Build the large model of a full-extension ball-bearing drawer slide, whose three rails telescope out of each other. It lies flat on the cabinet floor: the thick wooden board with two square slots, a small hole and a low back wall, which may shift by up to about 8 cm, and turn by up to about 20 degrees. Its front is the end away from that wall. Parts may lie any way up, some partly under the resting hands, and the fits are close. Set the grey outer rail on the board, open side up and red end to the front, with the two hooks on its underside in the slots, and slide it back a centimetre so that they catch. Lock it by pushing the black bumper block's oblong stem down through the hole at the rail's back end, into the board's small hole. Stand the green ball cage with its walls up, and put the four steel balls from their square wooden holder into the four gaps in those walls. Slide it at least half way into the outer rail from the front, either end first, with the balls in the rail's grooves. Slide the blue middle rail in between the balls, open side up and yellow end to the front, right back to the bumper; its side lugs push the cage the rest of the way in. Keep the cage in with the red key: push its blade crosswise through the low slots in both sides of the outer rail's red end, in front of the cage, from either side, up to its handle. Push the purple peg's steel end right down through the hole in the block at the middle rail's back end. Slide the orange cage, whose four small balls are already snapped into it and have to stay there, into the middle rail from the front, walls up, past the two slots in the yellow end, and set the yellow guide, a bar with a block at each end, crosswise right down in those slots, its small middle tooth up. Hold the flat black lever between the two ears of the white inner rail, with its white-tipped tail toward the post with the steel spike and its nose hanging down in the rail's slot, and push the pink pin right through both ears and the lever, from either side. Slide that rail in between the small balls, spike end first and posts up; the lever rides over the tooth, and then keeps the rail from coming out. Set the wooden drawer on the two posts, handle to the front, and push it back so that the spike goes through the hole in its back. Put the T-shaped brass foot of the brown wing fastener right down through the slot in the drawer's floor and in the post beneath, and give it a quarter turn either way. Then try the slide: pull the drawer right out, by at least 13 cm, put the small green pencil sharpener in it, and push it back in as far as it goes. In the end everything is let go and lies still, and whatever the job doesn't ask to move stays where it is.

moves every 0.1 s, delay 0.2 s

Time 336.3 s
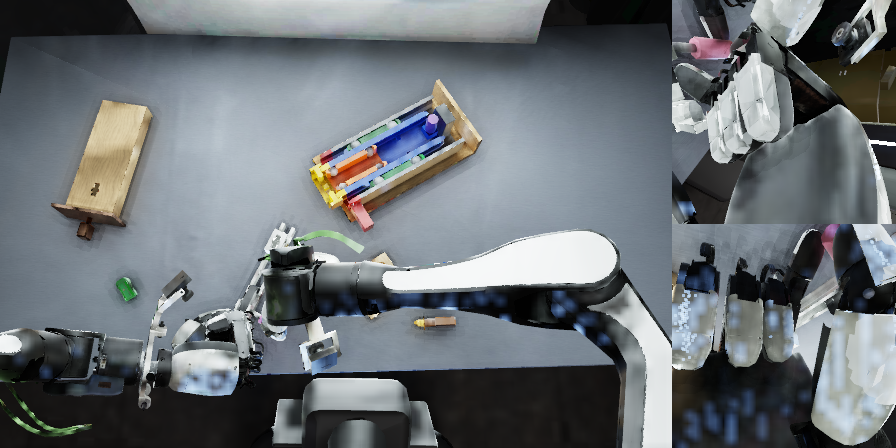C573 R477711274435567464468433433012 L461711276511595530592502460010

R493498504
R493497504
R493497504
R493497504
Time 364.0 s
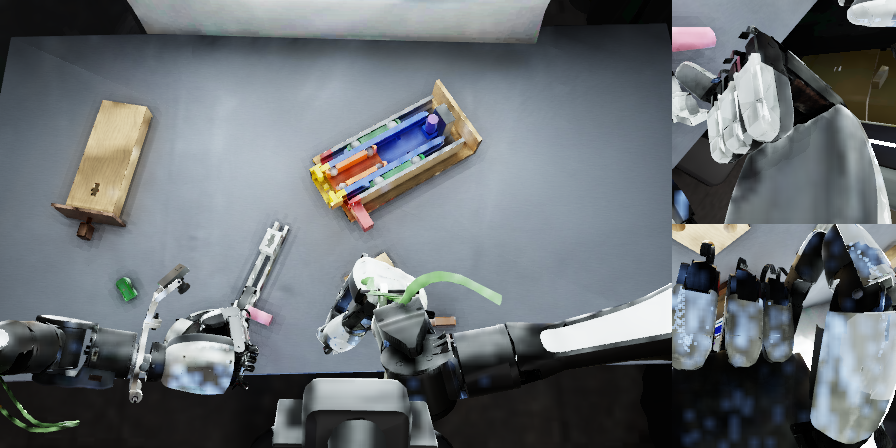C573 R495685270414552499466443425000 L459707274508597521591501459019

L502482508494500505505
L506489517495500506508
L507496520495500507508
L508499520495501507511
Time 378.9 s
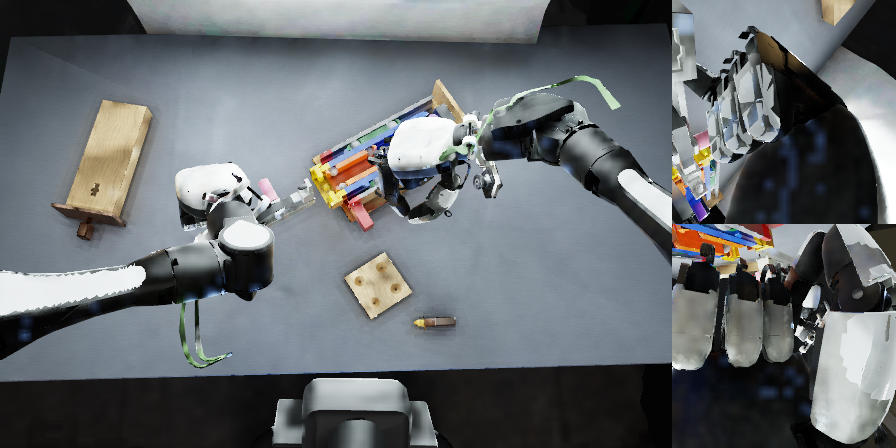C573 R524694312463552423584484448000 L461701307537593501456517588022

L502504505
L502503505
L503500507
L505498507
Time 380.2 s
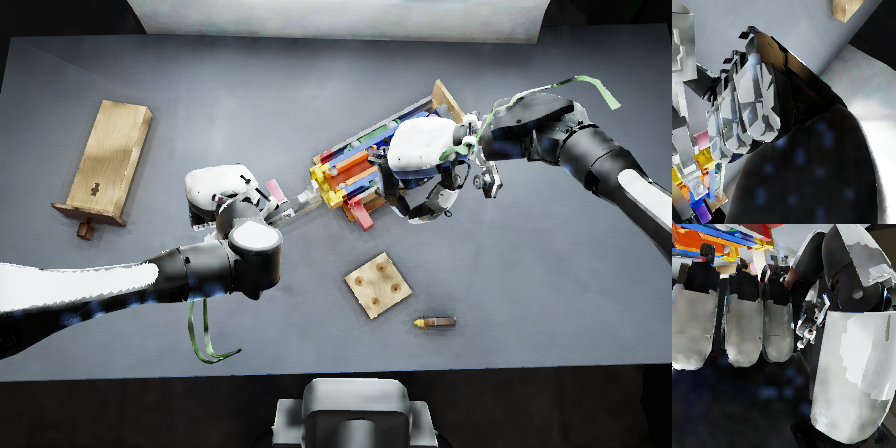C573 R524694312463552423584484448000 L463704309538592501457517589022

hold
hold
hold
hold
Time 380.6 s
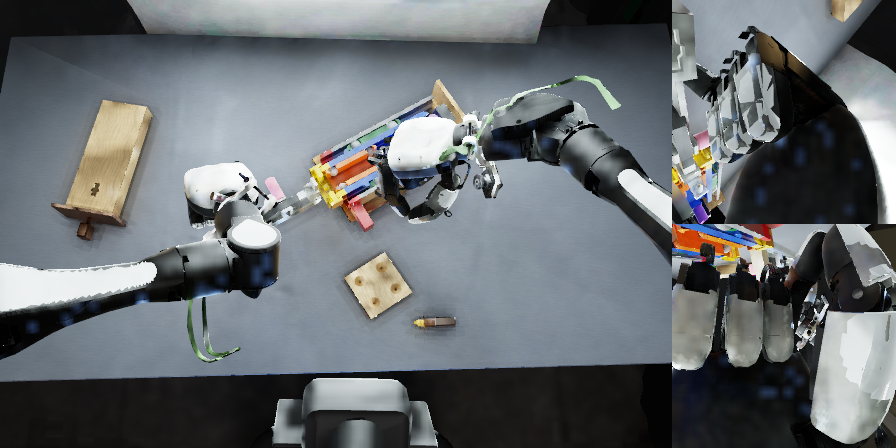C573 R524694312463552423584484448000 L463704309539592502457517589022

L500497500501499500490
L499494500502498499490
L499495500
L498497499
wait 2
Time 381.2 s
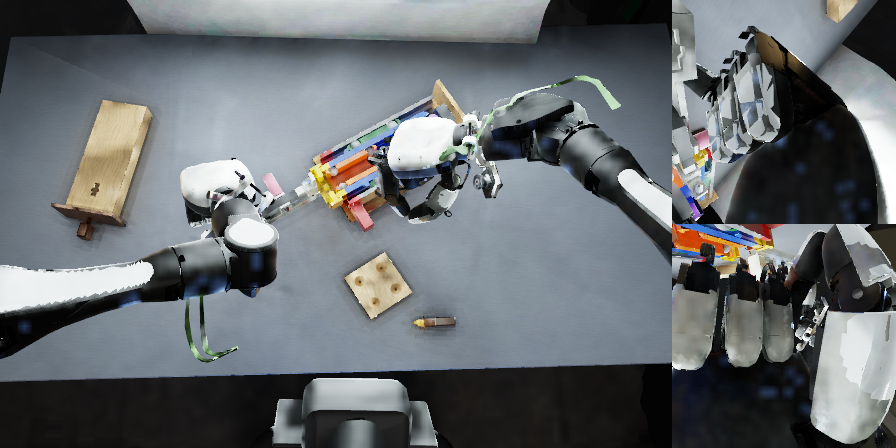C573 R524694312463552423584484448000 L462703310540592504455516588022

hold
L502500499499501501490
L504501499
L504501499
L503501499
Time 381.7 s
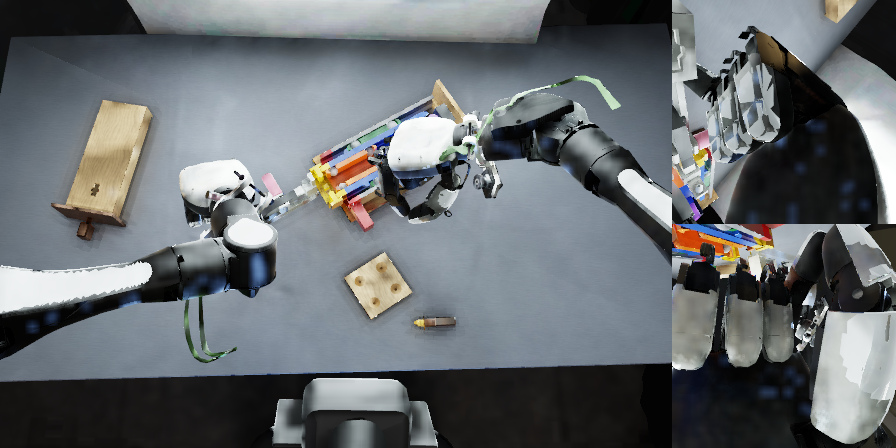C573 R524694312463552423584484448000 L462702310540592504455515588022

hold
hold
hold
hold
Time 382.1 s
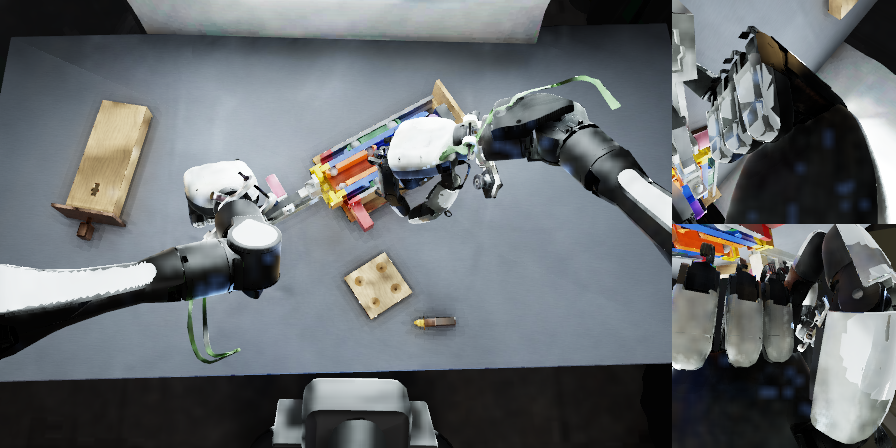C573 R524694312463552423584484448000 L463703309540592503456516588022

L501501501
L502501503
L504500504
L506500504
L507500504
L507501503
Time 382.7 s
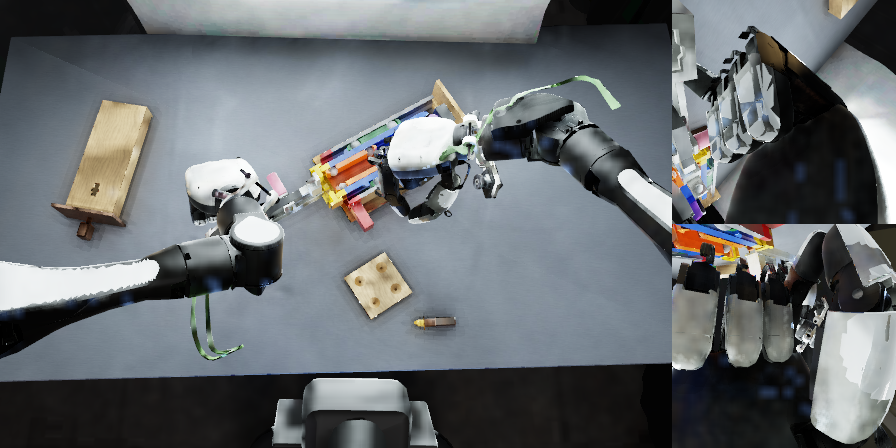C573 R524694312463552423584484448000 L464703310540592503456516588021

L506501503
L506501503
L506500504
L506500504
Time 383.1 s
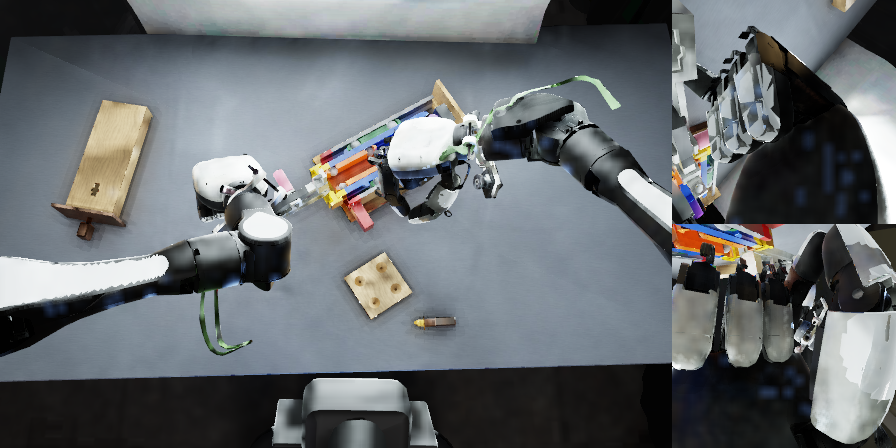C573 R524694312463552423584484448000 L466703312540592503456516588021

L504500502
L502501500
hold
hold
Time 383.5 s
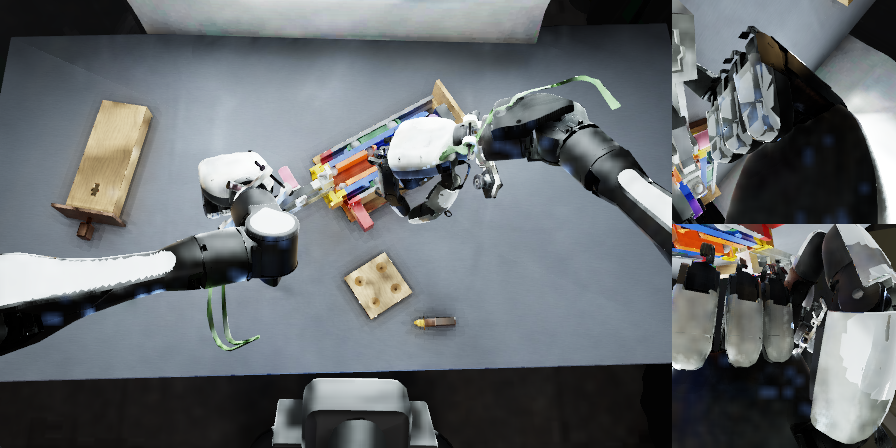C573 R524694312463552423584484448000 L468703313540592503456516588021

hold
L502501501
L504501502
L507500503
L509500504
L509500505
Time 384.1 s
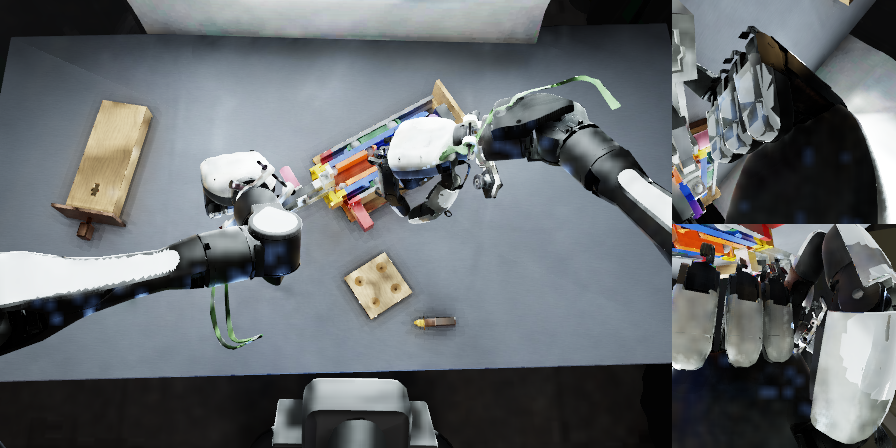C573 R524694312463552423584484448000 L469703313539592503456516588021

L509500505
L509500504
L509500504
L512500507
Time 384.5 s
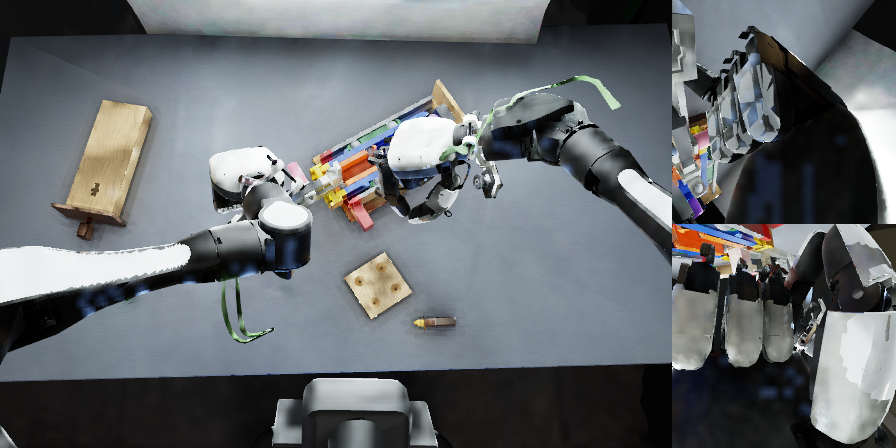C573 R524694312463552423584484448000 L472703315539592503456516588021

L515500509
L517500509
L517500509
L515500508
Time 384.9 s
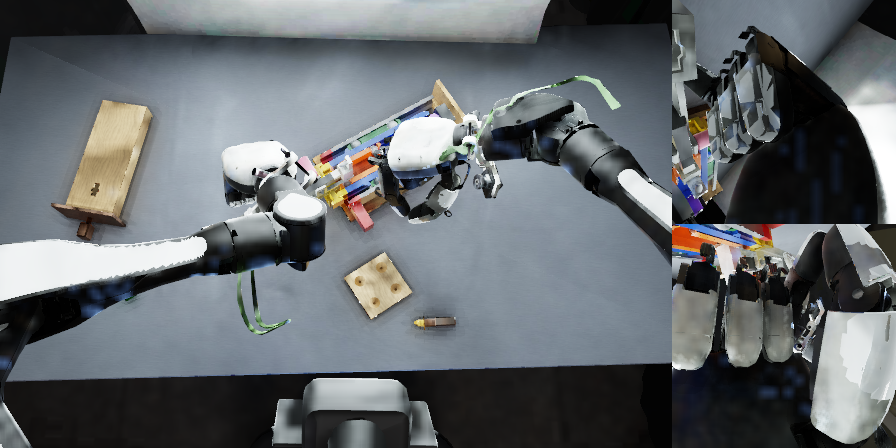C573 R524694312463552423584484448000 L476703317540592503456516588021

L513500507
L513500506
L512500506
L508500504
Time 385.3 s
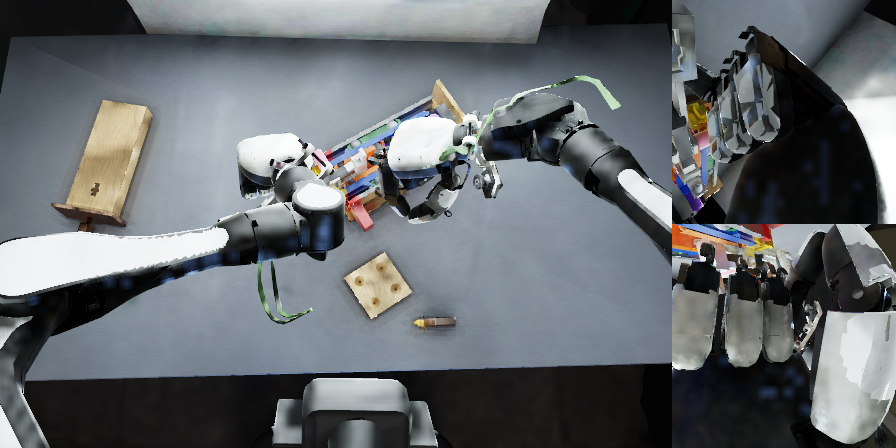C573 R524694312463552423584484448000 L481703320540592503456516588021

L507500504
L508500504
L508500504500501499490
L508500504
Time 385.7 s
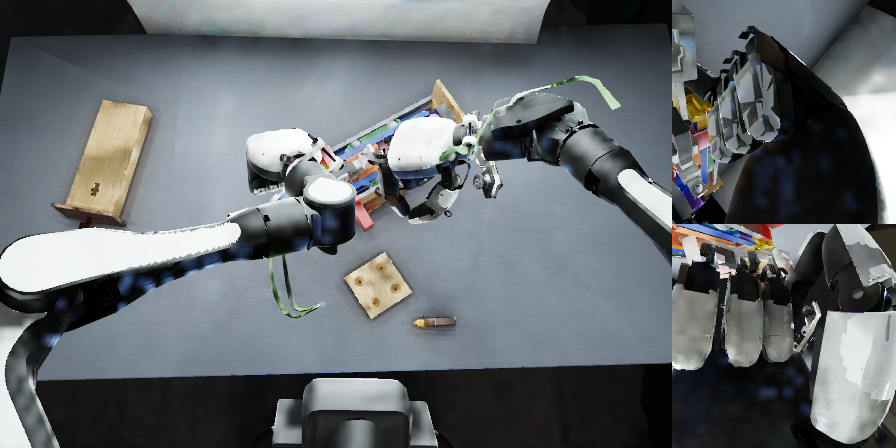C573 R524694312463552423584484448000 L484703322539592503456516588021

L508500504
L508500505
L506500503
L504500502
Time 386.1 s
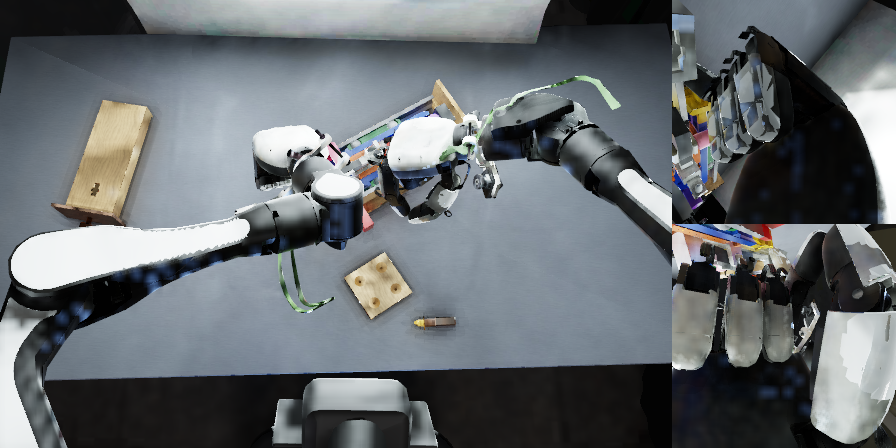C573 R524694312463552423584484448000 L486703323540592503456516588021

L502499501
hold
hold
hold
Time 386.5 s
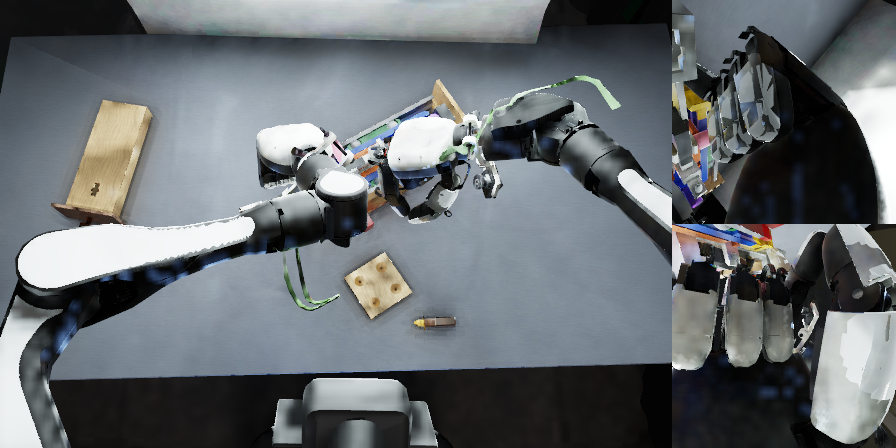C573 R524694312463552423584484448000 L487703324540592503456516588021

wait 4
L500500500500500500526
L500500500500500500526
L500500500500500499521
L500501499500500500512
L499502499500500500508
L499501499500500500506
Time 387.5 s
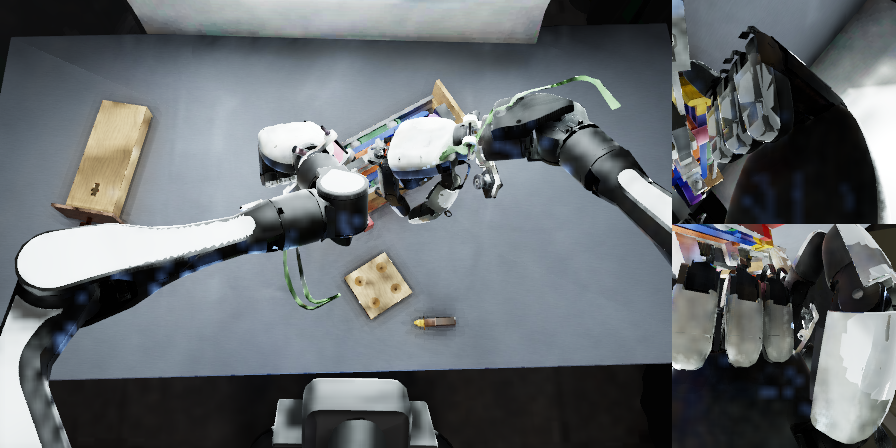C573 R524694312463552423584484448000 L488702324540591503457516589033

L499501499500500500505
L499501500500499500505
L500500500500499500505
L500492499500500500505
L501484499500500500505
L494474498
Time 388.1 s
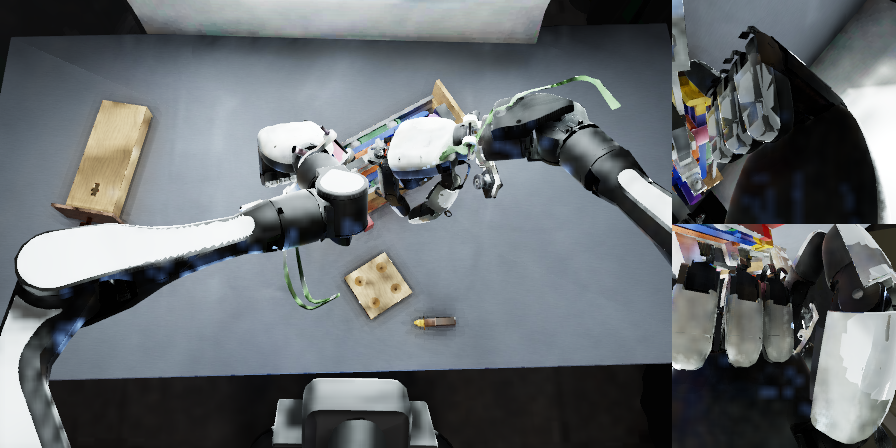C573 R524694312463552423584484448000 L488702324541591503456516589036

L489467496
L486471496
R491496500502497497514 L477478494
R483492500503494494512 L469482490
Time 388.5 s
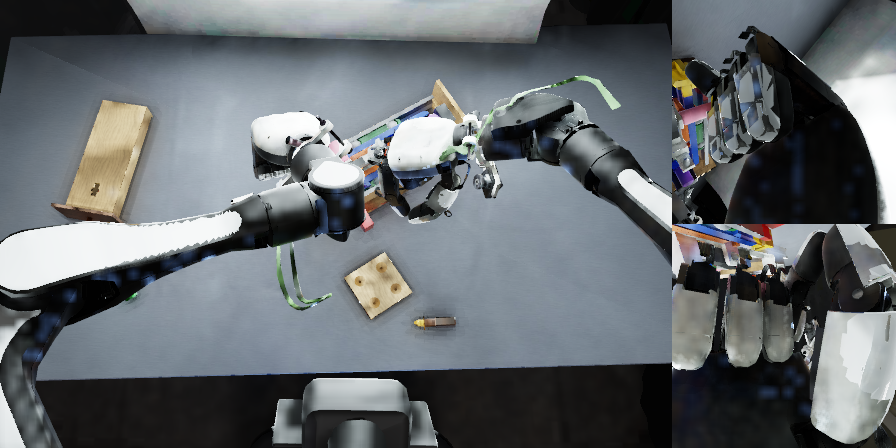C573 R524694312463552423584484448000 L486692324541591504457516589037

R476489500505493494510 L463484486
R481494499504495497507 L473489492
R480495498503494496512 L472494492
R478496499503493493511 L468498489
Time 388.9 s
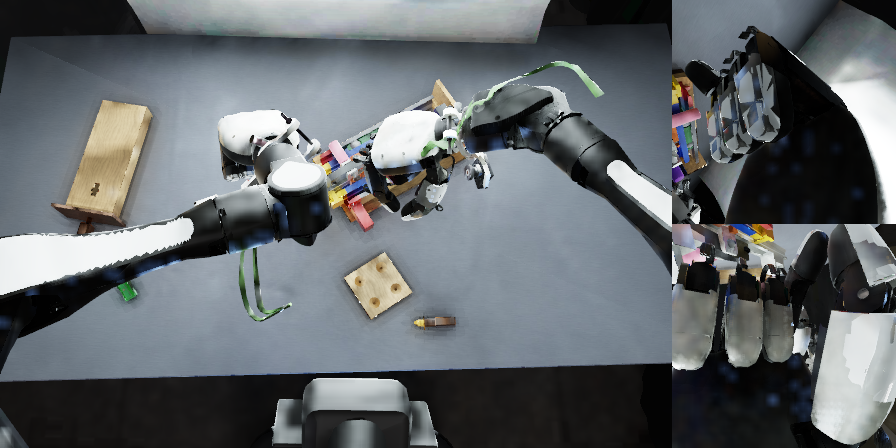C573 R519691313470558424585480452004 L476686320540591504456516589037

R473494501506492492509 L463498486
R478495499504494496507 L471499491
R478497497504493496512 L470499491
R477497498504493493511 L468500489500501500500
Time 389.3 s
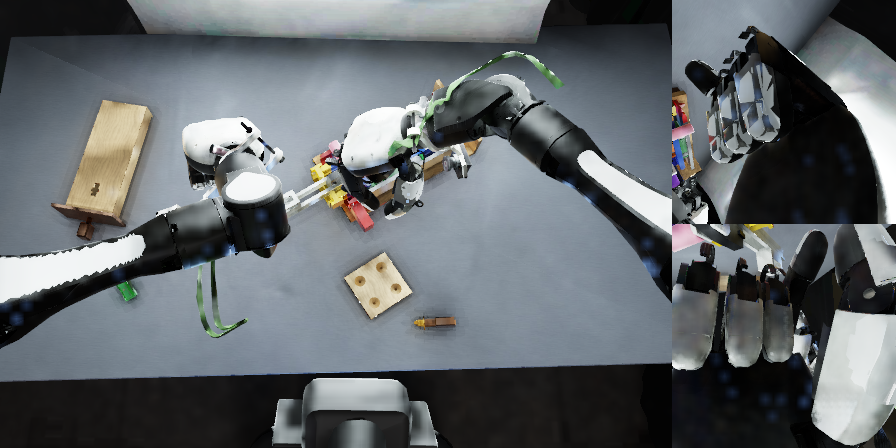C573 R512689313481563425586474456010 L466684316541591504456516588037

R474496500505492492509 L463500486
R477496498503493496507 L470499491
R478498497503493496511 L470499491
R478499498503493493511 L468500489
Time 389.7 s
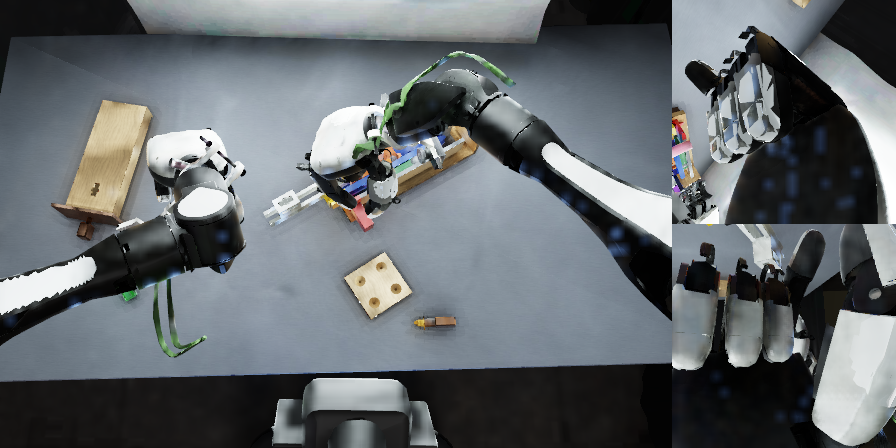C573 R505688313492568427587469462016 L455685312541591503457516589037

R475499500505492492509 L462500486
R478498498503494495507 L470499490
R475498496503493494511 L470500490
R473499498504492492510 L469501489
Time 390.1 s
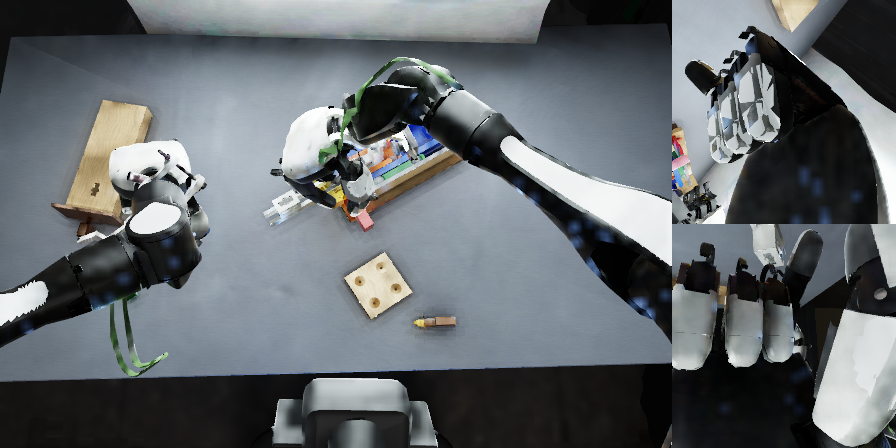C573 R498687313503572430587463466021 L444685308541591503457516589037

R473499500505492492508 L469501489
R468497496504491493510 L478499493
R470498496504491493509 L491498498
R473498496504493493508
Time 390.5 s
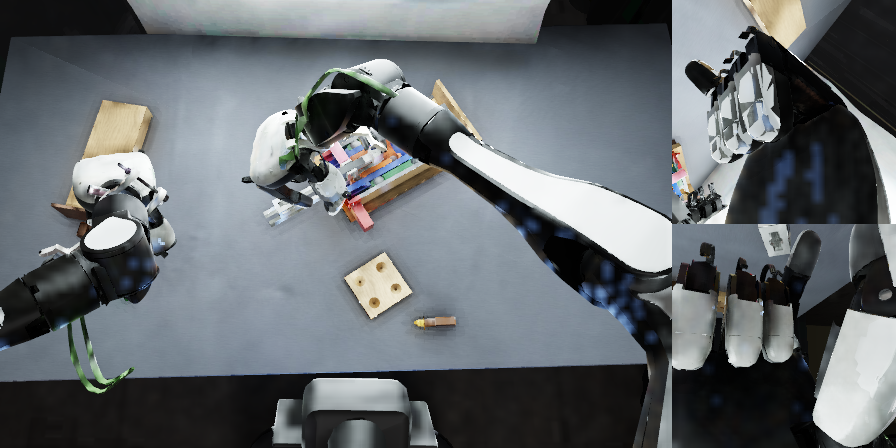C573 R490686314516574435585456471026 L433685305540592503457516589037

R479499496503494495507 L502500500
R483501496502495496506
R487504498501497496506
R489505499501497497505
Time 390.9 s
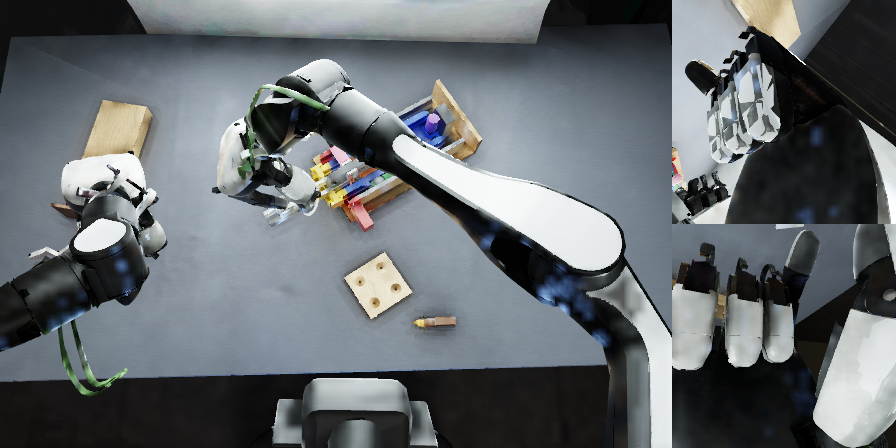C573 R482686313527575440583450476030 L432685304540592504456516588037

R490504498501497497505
R491504497501497497505
R491505497501497497505
R491505497501497498505
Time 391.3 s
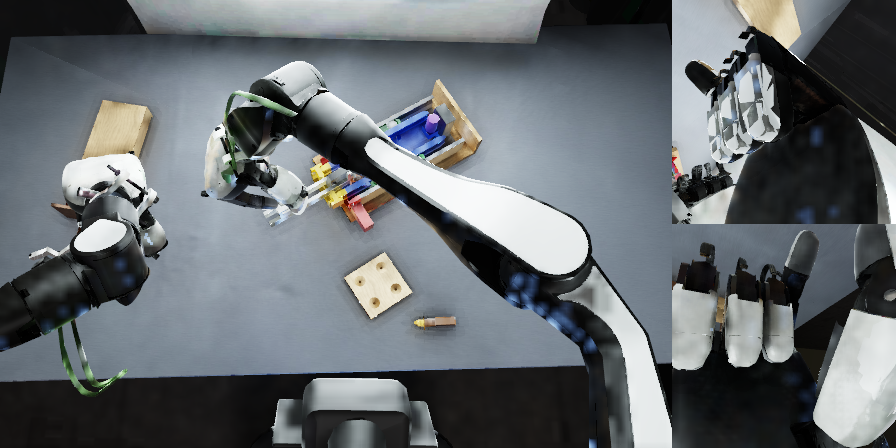C573 R479687314532575442582448477030 L432685304540592503456516588037

R494504497501498498505
R497502497500499499505
R499501498500500500505
R500501499499500500505
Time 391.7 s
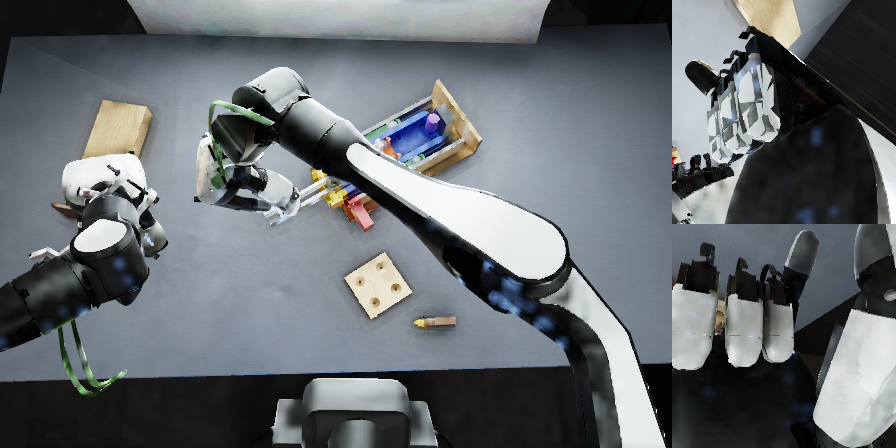C573 R476688313535575445581446479030 L432685304540592503456516588037

R500501500500500499505
R500501499500500499505
R499501498499499500505
hold
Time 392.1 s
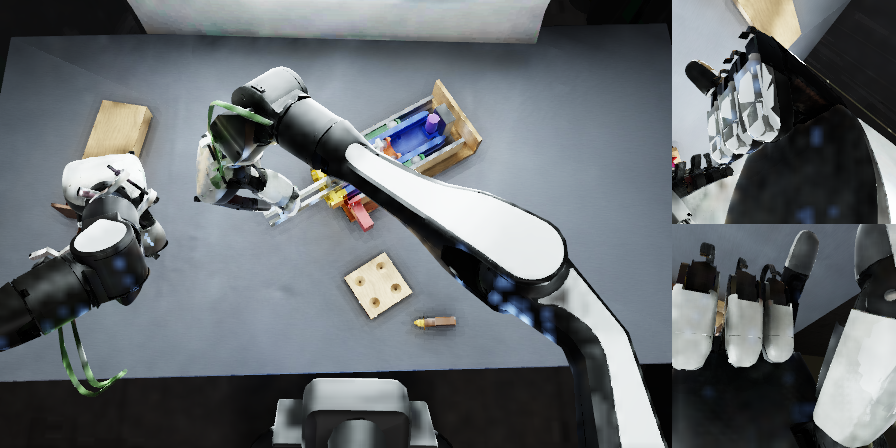C573 R477688314535575445581446478031 L432685304540592503456516588037

hold
hold
hold
R500505499
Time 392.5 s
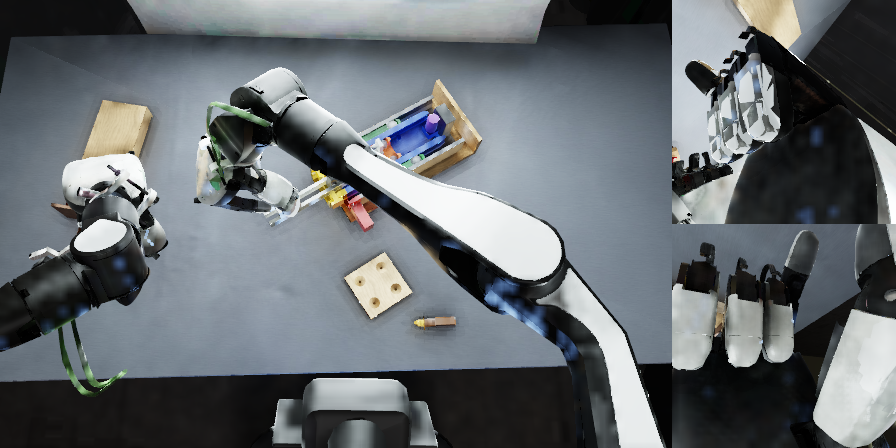C573 R477688313536575444581445479031 L432685304540592503456516588037

R501510498501499499500
R501514499
R501514500
R503508502
R505502504
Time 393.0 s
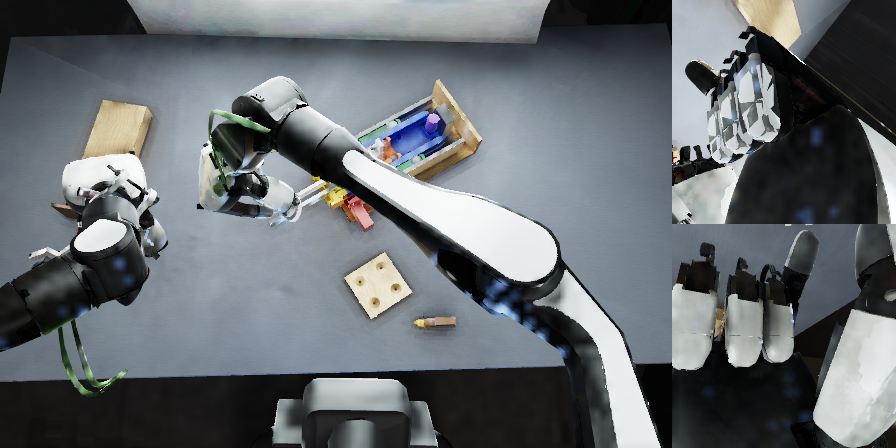C573 R477692312537574445581445480031 L432685304540592503456516588037

R507500505
R507499506500501500500
R512499509
R515499510
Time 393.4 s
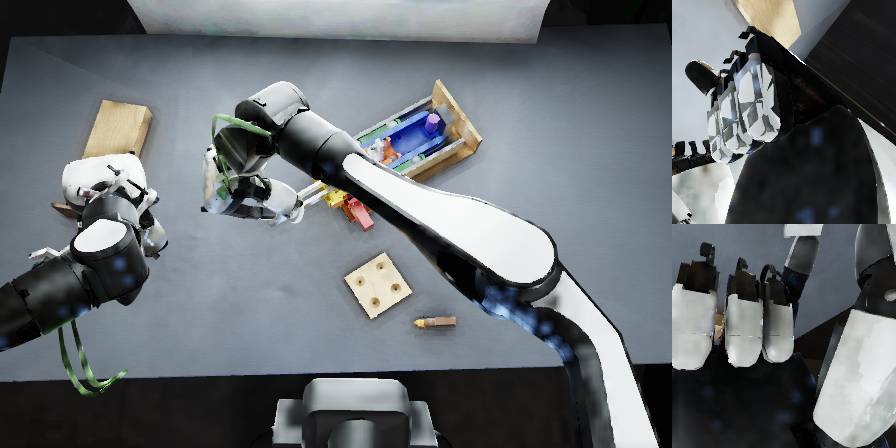C573 R478694313538575445581444480031 L432685304540592503456516588037

R518499512
R520499513
R520499513
R519499512
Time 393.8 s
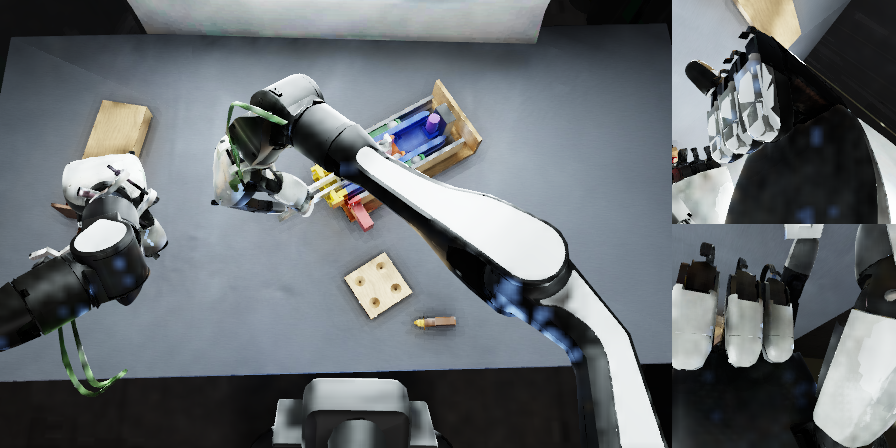C573 R482694315538575445581445480031 L432685304540592503456516588037

R519499512
R519499512
R514499509
R514499509
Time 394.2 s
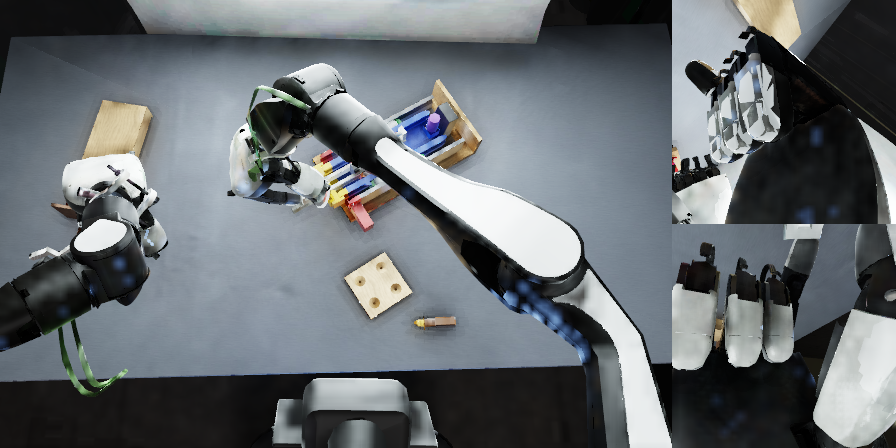C573 R487693319537575445581445481031 L432685304540592503456516588037

R513499508
R513499508
R511499507
R510500507
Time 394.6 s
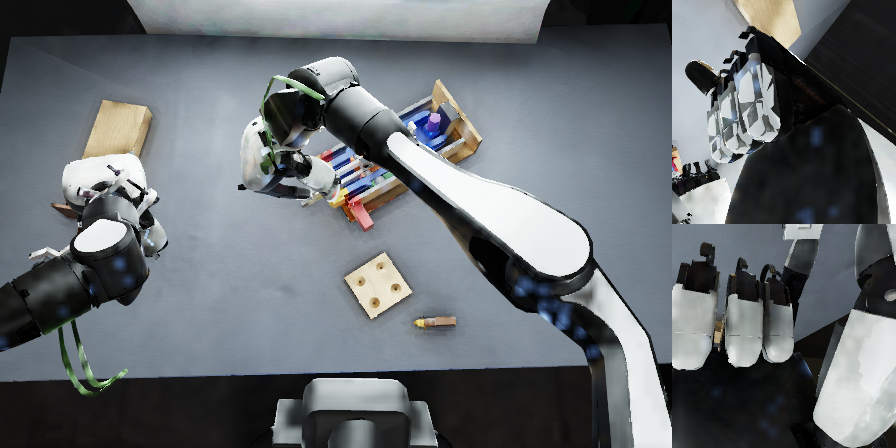C573 R491693321537575445581445480031 L432685304540592503456516588037

R510499507
R511499507
R512499508
R510500506
